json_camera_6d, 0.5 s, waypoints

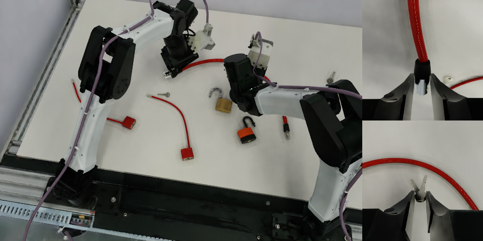R 221 -137 975, 39 -52 76, 91 33 -24, 16. L -22 -163 1032, 20 36 91, 42 81 -41, 23. Camera 867, 1 -49 -87
{"right": {"position": [0.221, -0.137, 0.975], "rotation": [0.125, -0.787, -0.604, 0.912, 0.331, -0.243], "gripper": 0.016}, "left": {"position": [-0.022, -0.163, 1.032], "rotation": [0.885, -0.466, -0.012, 0.421, 0.810, -0.408], "gripper": 0.023}}

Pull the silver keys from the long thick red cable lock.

{"right": {"position": [0.394, -0.180, 0.995], "rotation": [0.156, -0.831, -0.533, 0.950, 0.275, -0.150], "gripper": 0.000}, "left": {"position": [-0.012, -0.137, 1.056], "rotation": [0.928, -0.371, -0.046, 0.305, 0.822, -0.481], "gripper": 0.039}}
